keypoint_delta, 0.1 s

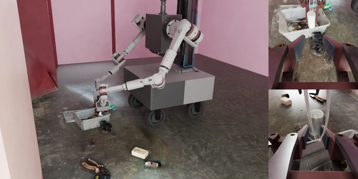R -272 817 1728, 12 56 -82, -99 0 -15, 27. L -239 773 1619, -16 67 72, 97 -1 23, 40. Base. Camera 955, 0 34 94, 100 0 0

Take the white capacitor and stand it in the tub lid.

R500493539435501491488501507 L502494493504499502495499500
